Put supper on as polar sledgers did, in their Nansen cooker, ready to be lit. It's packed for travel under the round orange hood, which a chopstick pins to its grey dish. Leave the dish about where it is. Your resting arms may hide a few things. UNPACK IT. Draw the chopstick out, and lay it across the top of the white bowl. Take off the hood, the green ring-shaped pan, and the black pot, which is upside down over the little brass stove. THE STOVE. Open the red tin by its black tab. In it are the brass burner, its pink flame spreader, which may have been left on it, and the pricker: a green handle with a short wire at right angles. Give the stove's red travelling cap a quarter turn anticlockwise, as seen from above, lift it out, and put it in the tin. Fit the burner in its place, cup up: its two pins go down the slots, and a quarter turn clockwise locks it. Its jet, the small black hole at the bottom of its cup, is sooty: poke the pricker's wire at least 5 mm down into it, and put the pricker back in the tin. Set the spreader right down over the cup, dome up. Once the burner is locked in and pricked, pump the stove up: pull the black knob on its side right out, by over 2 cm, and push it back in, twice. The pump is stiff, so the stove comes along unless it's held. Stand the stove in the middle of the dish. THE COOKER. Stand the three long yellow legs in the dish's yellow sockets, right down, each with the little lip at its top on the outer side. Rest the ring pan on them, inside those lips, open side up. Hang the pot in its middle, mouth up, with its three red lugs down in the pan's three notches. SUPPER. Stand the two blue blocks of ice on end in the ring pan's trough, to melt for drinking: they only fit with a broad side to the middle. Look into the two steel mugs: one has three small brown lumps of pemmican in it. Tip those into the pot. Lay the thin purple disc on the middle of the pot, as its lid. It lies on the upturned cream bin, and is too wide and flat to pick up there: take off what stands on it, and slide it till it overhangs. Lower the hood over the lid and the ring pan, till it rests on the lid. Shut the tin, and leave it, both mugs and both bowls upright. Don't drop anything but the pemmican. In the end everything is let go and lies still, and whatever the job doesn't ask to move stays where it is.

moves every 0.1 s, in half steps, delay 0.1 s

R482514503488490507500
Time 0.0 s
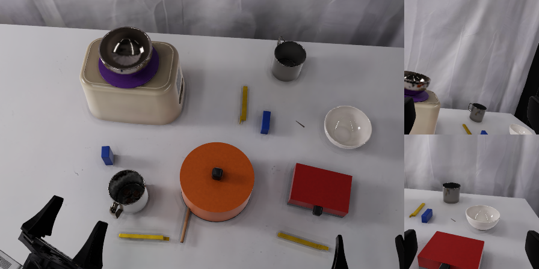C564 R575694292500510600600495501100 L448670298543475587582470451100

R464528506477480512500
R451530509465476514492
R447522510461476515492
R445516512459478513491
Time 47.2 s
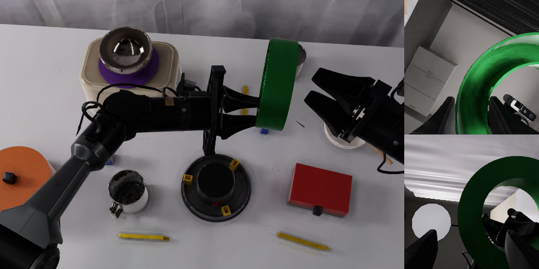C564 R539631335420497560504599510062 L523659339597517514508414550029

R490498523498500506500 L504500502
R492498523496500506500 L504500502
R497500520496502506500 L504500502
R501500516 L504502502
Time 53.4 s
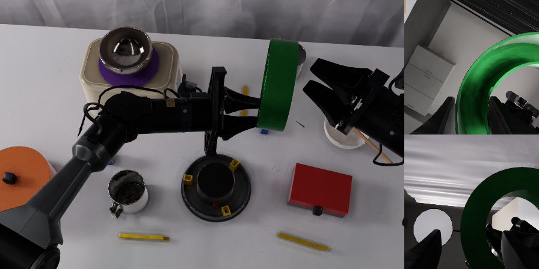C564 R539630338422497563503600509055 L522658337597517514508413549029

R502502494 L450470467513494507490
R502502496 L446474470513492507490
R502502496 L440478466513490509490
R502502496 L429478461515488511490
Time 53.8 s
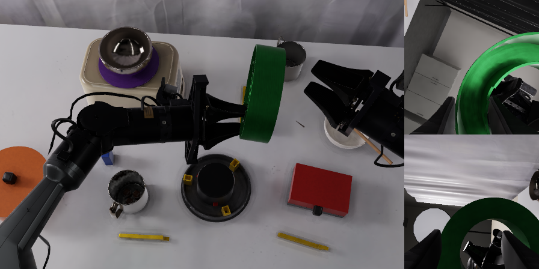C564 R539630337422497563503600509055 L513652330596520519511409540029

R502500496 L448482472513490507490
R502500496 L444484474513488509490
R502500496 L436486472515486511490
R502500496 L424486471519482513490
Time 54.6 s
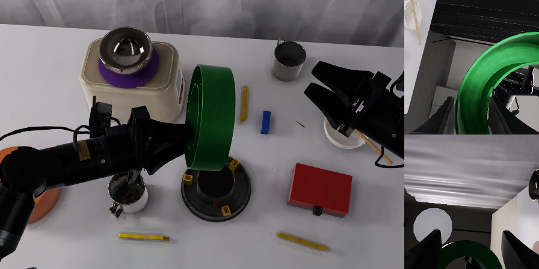C564 R539631337422497562503600508055 L490643318589526539520404518029

L419504492517470517490
L436506496513474513490
L430508501511470515490
L420512503511466517490
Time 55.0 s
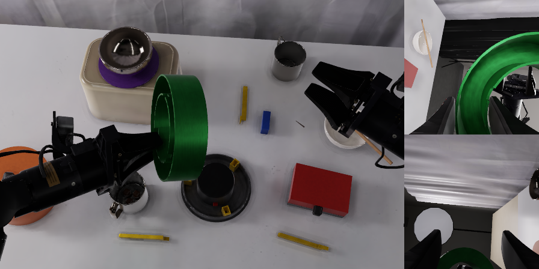C564 R539630337422497562503600508055 L479642316581529552527404510029

L436512506509472511490
L433514511507468514490
L425518513507464518490
L439516514505470514490
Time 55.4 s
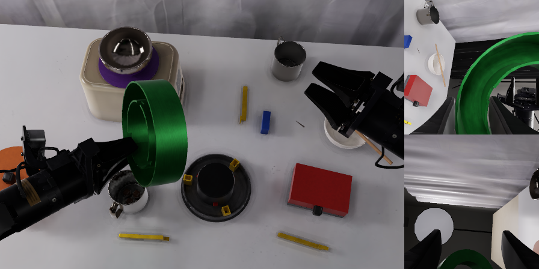C564 R539630337422497562502600508055 L468644315569532565536407508029

L431520519503468514490
L421524523503462516490
L433520521501468512490
L427522523499466514490
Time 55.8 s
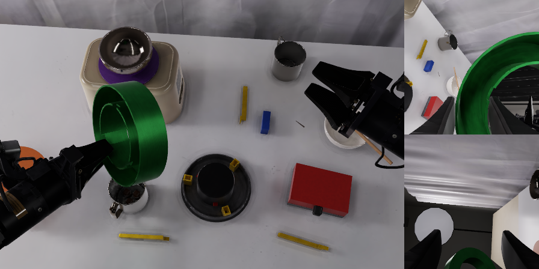C564 R539630337422497562502600508055 L458647316555538575545411512029

L418526528499464516490
L426524525497466514490
L422528527495468514490
L418532530491466517490
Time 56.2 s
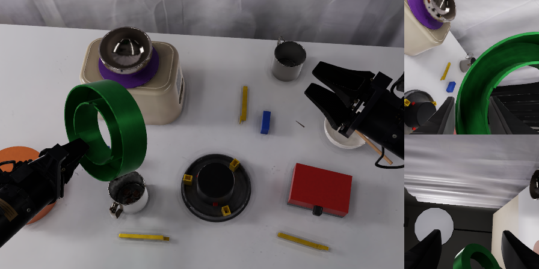C564 R539630337422497562502600508055 L448651318540544581551416520029

L420530530493468515490
L416536534489470515490
L412536538487470515490
L412540538485472515490
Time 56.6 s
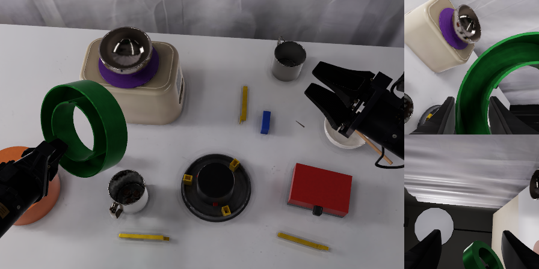C564 R539630337422497562502600508055 L437656320524552582556423532029

L413542540481474515490
L415542542481476515490
L415544544479478515490
L436530534487482511490
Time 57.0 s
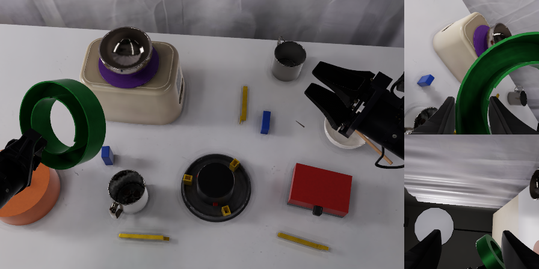C564 R539630337422497562502600508055 L425664325511564576559434547029

L438532536487484509490
L435534543485486509490
L427544549481484511490
L440536538485486509490
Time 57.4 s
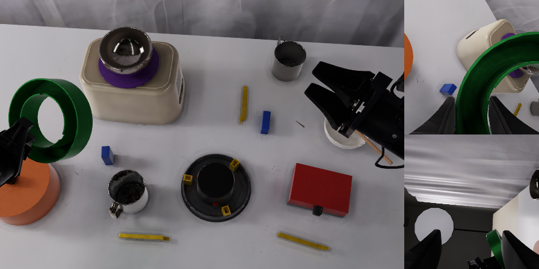C564 R539630337422497562502600508055 L417670330504573568560444556029

L443538540485488511490
L441542546485490511490
L436550555481490511490
L447538544487492509490
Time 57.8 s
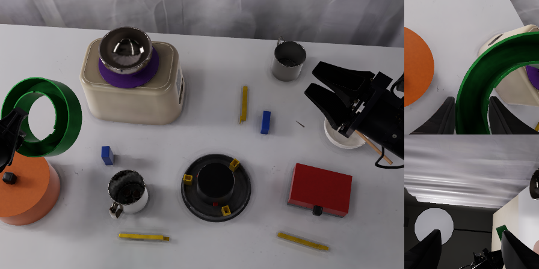C564 R539630337422497562502600508055 L409678336498581559562455564029

L447540546487492511490
L447544550487494511490
L442552558483494513490
L455542547489496511490
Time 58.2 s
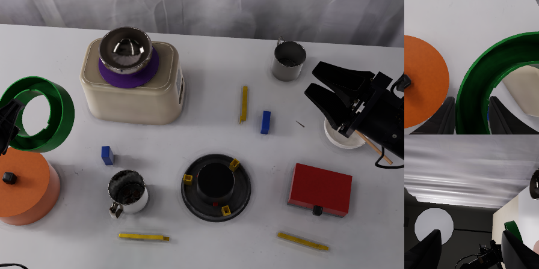C564 R539630337422497562502600508055 L402686342494587549563465569029

L457542547489496511490
L458546553489498511490
L454554561487498513490
L463544547491498511490
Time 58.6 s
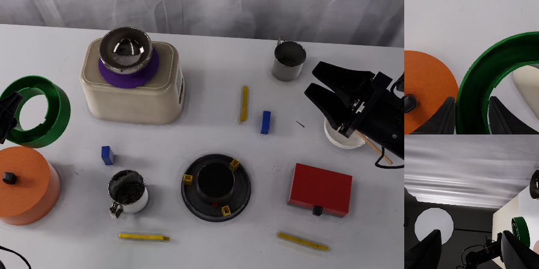C564 R539630337422497562502600508055 L397694349490591541566475571029

L463546547493498511490
L462548553493500511490
L458554563491500513490
L465542550495500510490
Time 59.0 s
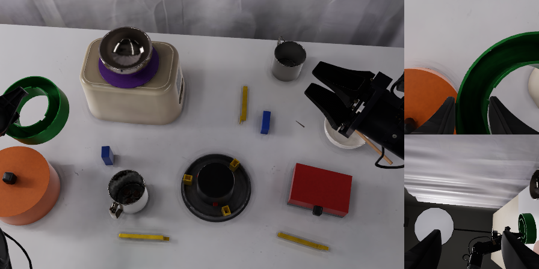C564 R539630337422497562502600508055 L392702356488593534568483572029

L467544550495500512490
L466548554495502512490
L462556563495502514490
L469544548497502512490
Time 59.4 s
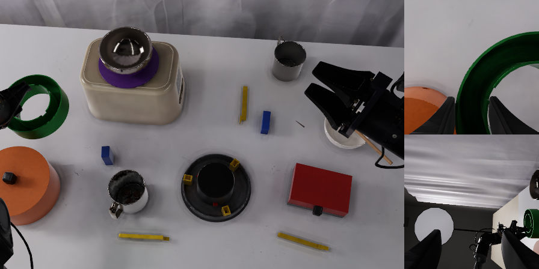C564 R539630337422497562502600508055 L389711364484595529570490570029

L471544548499502512490
L472544552501502512490
L472544554501502512490
L473542548501500512490
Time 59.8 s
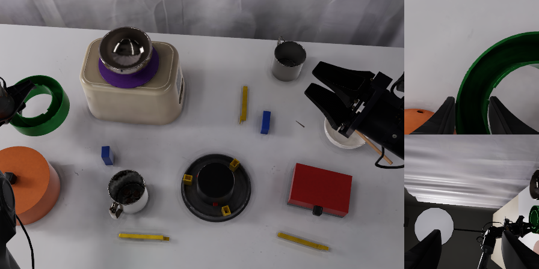C564 R539630337422497562502600508055 L385719371481595525573496569029

L478526536503500510490
L484522525505498508490
L487522517506498506490
L487522515506498506490
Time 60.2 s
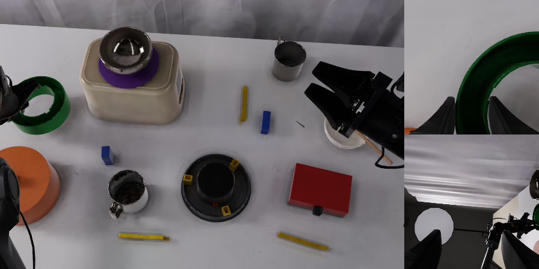C564 R539630337422497562502600508055 L384724374479595524573499568029

L489522513506498506490
L489524509504498506490
L491524509504498504490
L491522509504498504490
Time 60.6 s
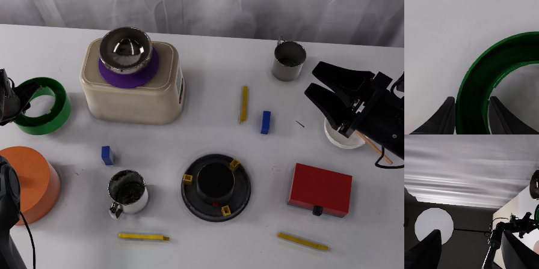C564 R539630337422497562502600508055 L384727374479595524573499568029

L491522509504498504490
L493516509504498504490
L492512507504498504490
L492506507504498504490
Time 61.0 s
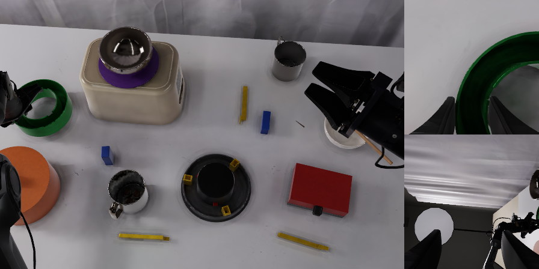C564 R539630337422497562502600508055 L384730375479595524573499568029

L490504507504498504490
L490504507504498504490
L490504507504498504490
L490504507504498504490
L490502507504498504490
L492502505504498504490
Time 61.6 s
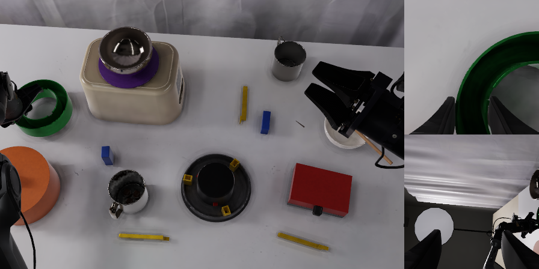C564 R539630337422497562502600508055 L383730375478594525573499568029

L496502502
hold
hold
hold
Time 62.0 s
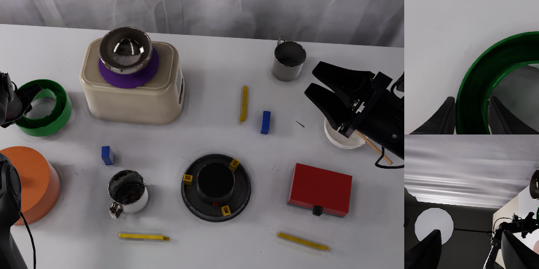C564 R539630337422497562502600508055 L383730375478594525573499569029

L498508502
L498516502
L498522502
L500526502
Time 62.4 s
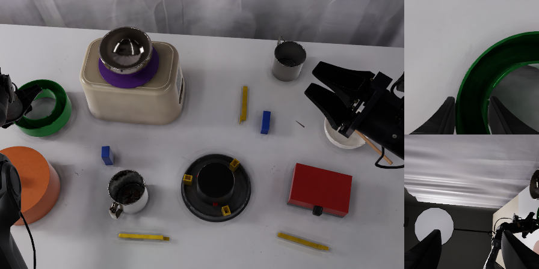C564 R539630337422497562502600508055 L383732375477594526573499569029

L500528500
L500528500
L500518502
L500512500
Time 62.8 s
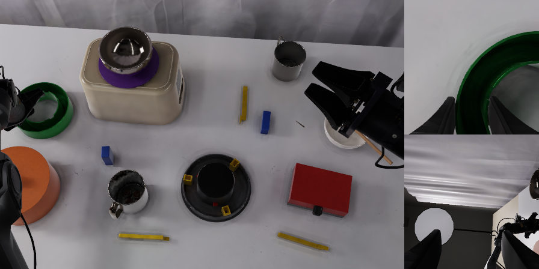C564 R539630337422497562502600508055 L382735376477594527573499569029

L500512498
L500512498
L502512498498500500518
L502512498498500500518
L500512498498500500514
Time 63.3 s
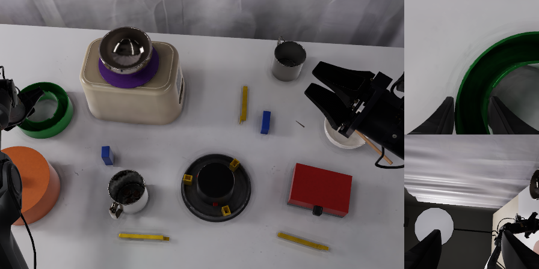C564 R539630337422497562502600508055 L382735376477593528573498569045

L500514494
L501514492
L501514492
L501514492
L511480487494502498500
L521444483494504500500
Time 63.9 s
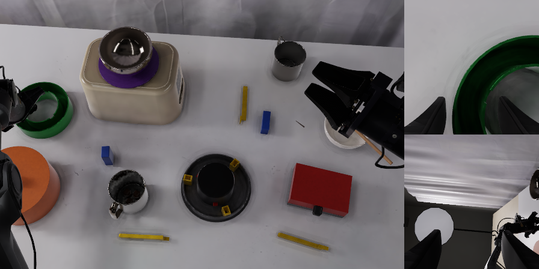C564 R539630337422497562502600508055 L383734377476593528572498569046

L548450475492512501506
L570470467490518501506
L585498460488522501500
L566514461486516501500
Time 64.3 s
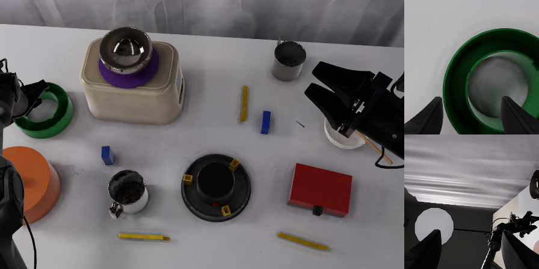C564 R539630337422497562502600508055 L392725374478593530577498564051

L564514466488518501506
L568510467490520503506
L578508463492522503500
L562508470492518503500
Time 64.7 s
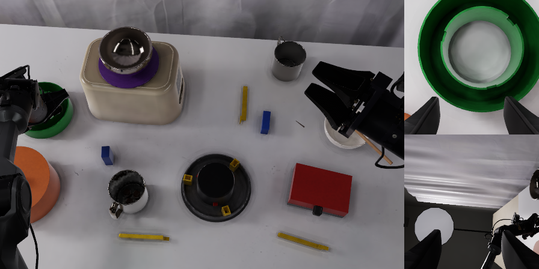C564 R539630337422497562502600508055 L404725370480594529583501556057

L562508470494520502505
L568508467494522504505
L576508463494524504500
L560508470494520504500
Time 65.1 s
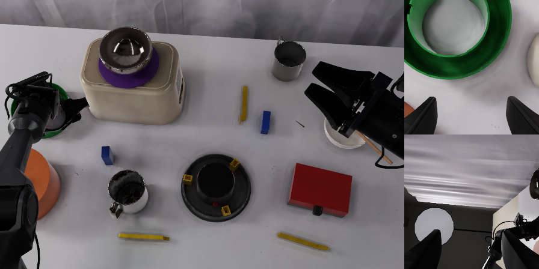C564 R539630337422497562502600508055 L415724366482594531589502545061

L560508470496520502506
L566506467496522502506
L576506465496524504500
L560508470496520504500
